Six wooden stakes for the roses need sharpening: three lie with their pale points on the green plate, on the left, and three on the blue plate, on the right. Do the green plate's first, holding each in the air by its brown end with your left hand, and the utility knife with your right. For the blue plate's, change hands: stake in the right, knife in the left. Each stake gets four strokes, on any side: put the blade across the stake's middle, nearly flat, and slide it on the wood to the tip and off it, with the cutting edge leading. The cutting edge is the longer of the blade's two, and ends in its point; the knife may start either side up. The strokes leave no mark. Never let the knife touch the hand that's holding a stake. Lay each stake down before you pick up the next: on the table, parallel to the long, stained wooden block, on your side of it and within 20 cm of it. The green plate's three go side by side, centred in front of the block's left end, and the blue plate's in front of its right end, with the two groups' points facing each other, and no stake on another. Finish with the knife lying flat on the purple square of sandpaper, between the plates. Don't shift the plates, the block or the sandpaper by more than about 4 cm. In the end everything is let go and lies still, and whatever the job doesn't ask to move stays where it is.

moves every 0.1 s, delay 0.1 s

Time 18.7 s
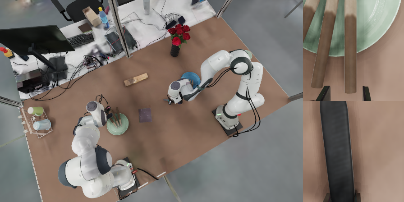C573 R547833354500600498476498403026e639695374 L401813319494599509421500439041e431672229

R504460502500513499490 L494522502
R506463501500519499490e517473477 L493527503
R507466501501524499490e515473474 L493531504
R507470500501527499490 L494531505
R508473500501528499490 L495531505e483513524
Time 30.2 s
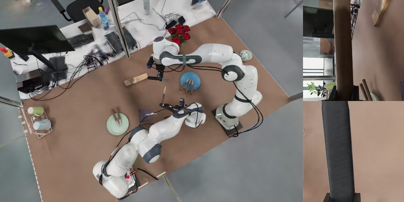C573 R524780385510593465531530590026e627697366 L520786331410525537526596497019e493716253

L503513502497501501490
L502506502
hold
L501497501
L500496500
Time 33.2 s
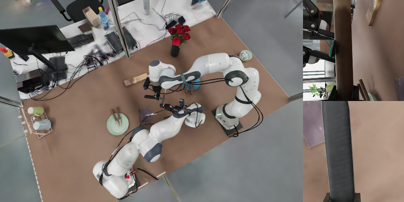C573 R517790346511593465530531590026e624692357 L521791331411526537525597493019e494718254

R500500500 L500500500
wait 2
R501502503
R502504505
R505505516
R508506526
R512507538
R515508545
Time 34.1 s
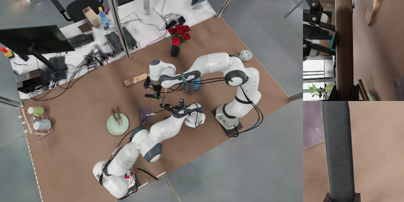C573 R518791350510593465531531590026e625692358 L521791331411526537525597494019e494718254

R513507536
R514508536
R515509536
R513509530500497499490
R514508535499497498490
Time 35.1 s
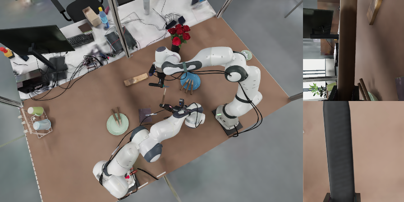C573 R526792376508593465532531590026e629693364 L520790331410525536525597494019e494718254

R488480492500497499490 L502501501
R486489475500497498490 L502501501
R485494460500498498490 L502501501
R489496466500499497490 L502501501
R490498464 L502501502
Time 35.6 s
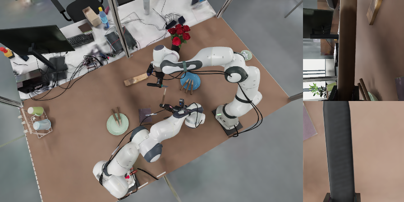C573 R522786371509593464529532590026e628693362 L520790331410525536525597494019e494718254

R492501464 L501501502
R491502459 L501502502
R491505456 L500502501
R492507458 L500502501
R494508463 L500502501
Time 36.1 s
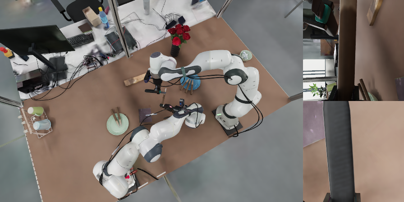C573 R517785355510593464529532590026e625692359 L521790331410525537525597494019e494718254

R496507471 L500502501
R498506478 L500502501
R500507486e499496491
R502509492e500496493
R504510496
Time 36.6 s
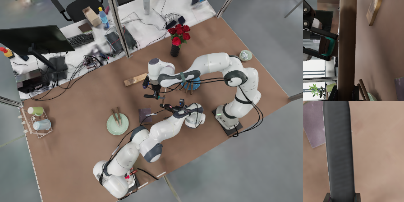C573 R515787347510592463529532590026e624692357 L521791331411525537525597494019e494718254

R505510499
R505508499
R505507499
R505506498
R505506498
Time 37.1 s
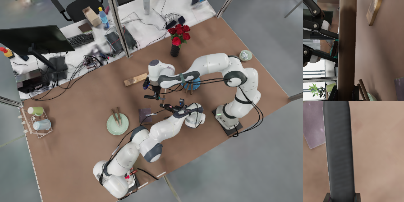C573 R516791346511592463530532590026e623693357 L521791331411525537525597494019e494718254

R505506498
R504505499
R504504499
R504503499
R504503499
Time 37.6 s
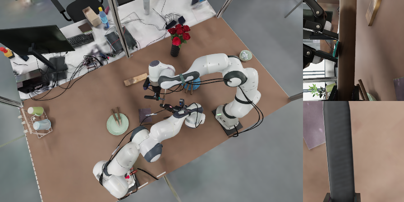C573 R516792346510593463530532590026e623693357 L521791331411525537525597494019e494719254

R504503499
R504503499
R500500500500500500490 L500500500
hold
hold
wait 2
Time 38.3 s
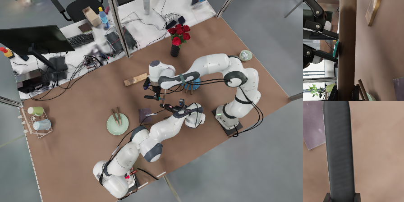C573 R516792346510593464531532590026e624692356 L521791331411526537525597494019e494719254

R501502503
R502504506
R505505516
R508505526
R511506537
R514506545 L500498499
R512504538 L500498499
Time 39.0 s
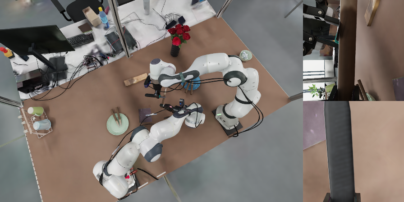C573 R518794353510593464531532590026e624692357 L521792331411526537525597493019e494719254

R513505539 L500498499
R514506540 L500498499
R513506534 L500498499
R513506539 L500498499
R513505543
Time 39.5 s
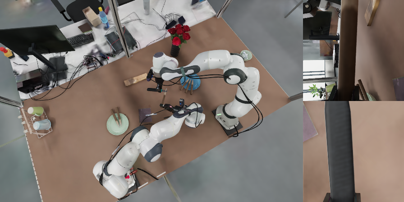C573 R522795366508593464531532590026e627693361 L521792331411526537525597493019e494719254

R510505538
R505490529
R499475520
R495476511 L501503500
R490479494 L500504500
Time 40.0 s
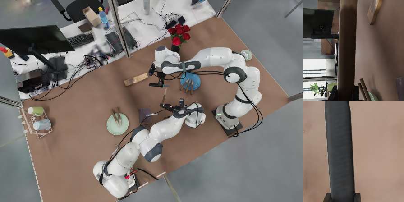C573 R526792377509593464531532590026e628693363 L521790331410525536524597494019e494719254

R487486477 L500505500
R486489463 L500505500
R489491469 L500505500
R490494466 L500504500
R491497465 L500504500
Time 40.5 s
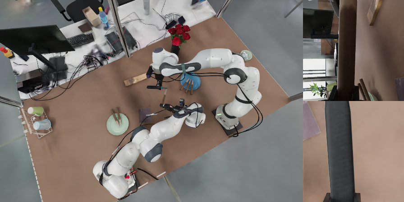C573 R521788368509593463529533590026e626693361 L521790331410525536525597494019e494719254

R491498461 L499503500
R491501459
R492503461
R494503467
R496503473
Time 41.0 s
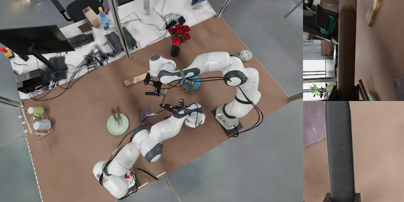C573 R517789352511592463528532590026e624692357 L521791331411525537525597494019e494719254

R497501480
R499503488
R501504494
R502506498
R502506499
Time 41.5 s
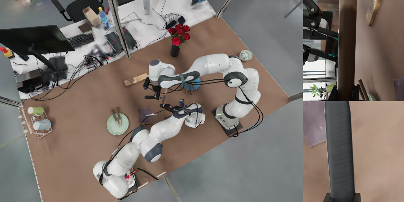C573 R517791347511592464528532590026e624692356 L521791331411525537525597494019e494719254

R502505500
R502504501e502497498
R502504501
R502504501
R502504500 L499498499
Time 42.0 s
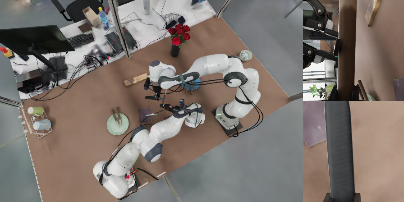C573 R518793346511592463530533590026e624692355 L521792331411525537525597494019e494719254

R502505499 L499498498
R500500500 L500500500
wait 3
R501502502
R502504504
R505505515
R508506525
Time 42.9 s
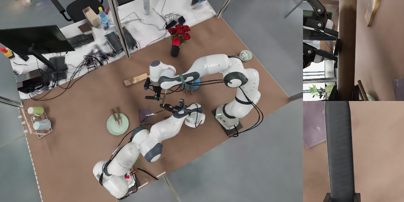C573 R518793347510592463530532590026e624691355 L521792331411526537525597494019e494719254

R512507537
R515508545
R513507538
R515508539
R515509539
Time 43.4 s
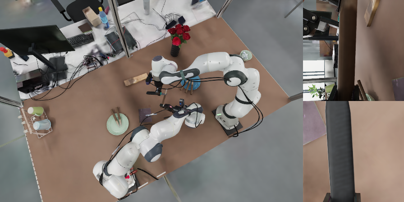C573 R521795360509593464532532589026e626692358 L521792331411526537525597493019e494719254

R514509533498497499490
R515508538498497499490
R514507542498498498490
R511506536498498498490
R503492529499498498490
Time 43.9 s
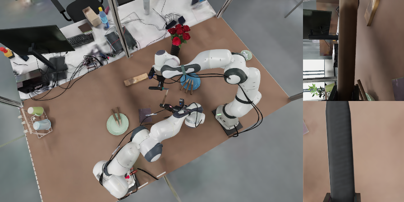C573 R526796372508593464531532589026e628692361 L521792332410526536525597494018e494720254

R494477519499498499490
R490478511 L503503500
R487481494 L502504500
R486488477 L502504500
R484491463 L501504500
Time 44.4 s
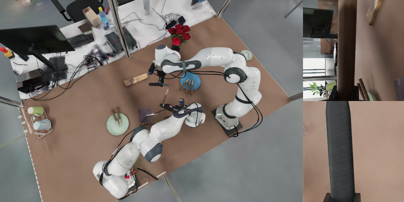C573 R525790376508593464530532590026e628692361 L521791331410525536525597495018e494720254

R488493469 L500504501
R489496467 L499504501
R490498466 L499503502
R490500463 L499502502
R490502459
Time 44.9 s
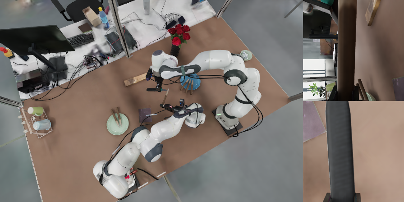C573 R520789363510593463529533590026e626692358 L521792331410525536525597494018e495720254

R491504461
R493505466
R495504473
R497502480
R499503488
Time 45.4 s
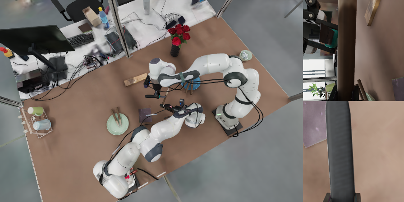C573 R517791349510593464529532590026e624692355 L521792331410525537525597494018e495720254

R501505494
R502506497
R502506498
R502505499
R502505500
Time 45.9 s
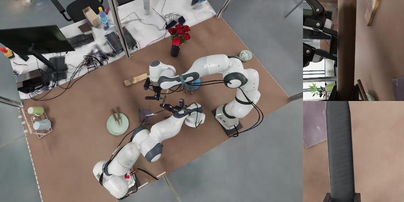C573 R517793347511593464529532590026e623691355 L521792332410525537525597494018e495720254

R502504501
R502504501
R502504501 L500498500
R502505501 L500497500
R500500500500500500490 L500500500
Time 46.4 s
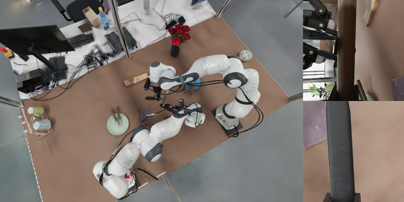C573 R518795346510593464529532590026e624692355 L521793332411526537525597493018e495720254

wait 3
R501501502
R502503504
R505504515
R508505525
R512507538
R515508547
R513508538
R514509538
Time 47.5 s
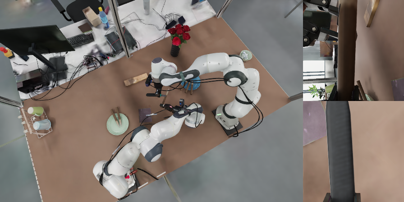C573 R520796356509593464530532590026e625692357 L521793332411525537525597494018e495720254

R515510538
R513510533500497498490
R514510539500497498490
R514509544500497498490
R511508539500497498490
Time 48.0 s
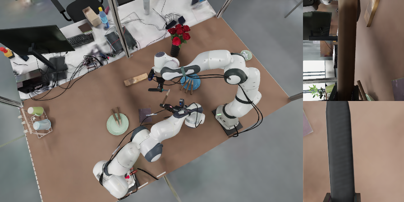C573 R525797368508593464530532590026e627692360 L521793332411525537524597493018e495720254

R504495537 L501502500
R497481535500499498490 L502502500
R494481526 L502502500
R491473523 L499502487498501497490
R491469521 L497502475496503495490
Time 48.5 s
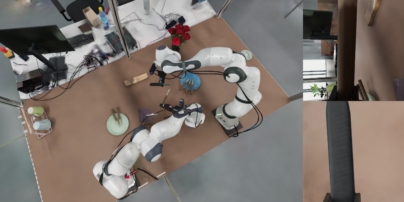C573 R527793379509593464531532590026e628693363 L521792332410525537524597494018e494719254

R491473519 L496502471495503495490
R491474517501499498490 L480503475492506492490
R491478514 L464504484489507489490
R491482511 L454505489488508488490
R492490509501500497490 L446504498488508488490
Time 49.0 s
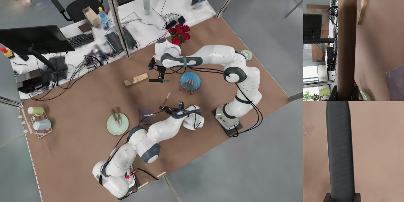C573 R526781383508593464530532590026e628693363 L519795327414534539530594485018e489711253

R494497508501500497490 L445504503488508488490
R495503507501500497490 L446506506487509488490
R496505507501500497490 L462504500489507492490
R496505507501500497490 L464503501488507492490
R496504507501501497490 L467504504487508492490
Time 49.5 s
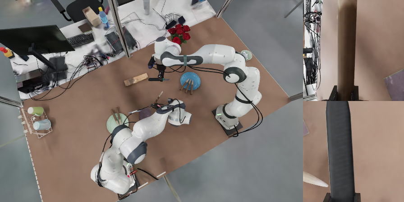C573 R525779384509593465530531590026e627693363 L500797333424551541542586471018e470693253

R494503506 L465506509486510490490
R494500505 L459506513486510489490
R495497504 L456505514486509489490
R497496502 L456504514486509489490
R499496501 L470501506489507492490
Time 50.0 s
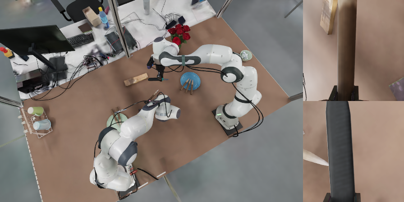C573 R524781385511593465532530590026e625696364 L487801341434564540548576456018e459687251

R501497499 L472501506490507492490
R502499499 L472502507489508491490
R503500499 L468504511488509489490
R503500499 L473501507491507492490
R503500499 L470501510491507492490
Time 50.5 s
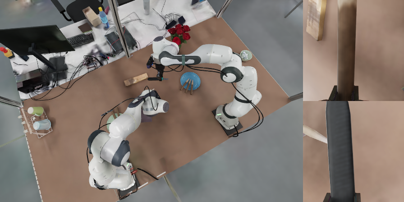C573 R523780386510593465531530590026e625696364 L475803347446576536551564443018e449683249

R503500499 L471502510490507491490
R503500499 L468503514488509489490
R503500499 L475501510491507492490
R503500499 L472500513491507491490
R503500499 L473501514490507491490
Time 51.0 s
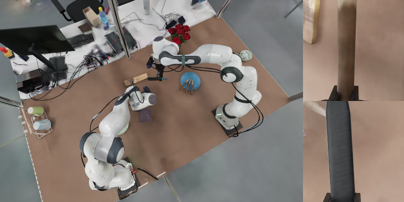C573 R523780386510593465531530590026e625696364 L463806353457585530552551432018e441682249

R503500499 L471502519489508489490
R502499500 L466503524489509488490
L464506528489509487490
L465510530488509487490
L480511525492507490490
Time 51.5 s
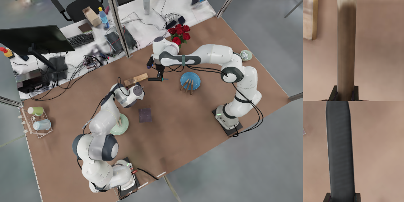C573 R524780385511593465531530590026e625696364 L448806359469593521550535421018e434683250

R500501502 L484514526492507489490
R500502502 L486516527491508488490
R500501502 L480516529489509486490
R499501501 L473519531487509486490
L470522533487509485490
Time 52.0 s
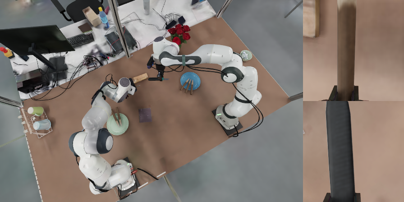C573 R524780385511593465532530590026e626696364 L436809366480597512546520414018e425689256

L473525533487508485490
L481534530490507487490
L489538526493505489490
L498534520496503491490e482541523
L504530513497502493490e487533518
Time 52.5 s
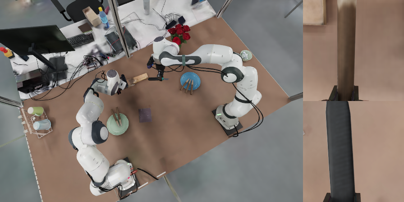C573 R524780386511593466532530590026e626696364 L424819374492600500541504409018e416702265

L506525509498502495490
L505516507499502497490
L503512506
L503510506
L503511506
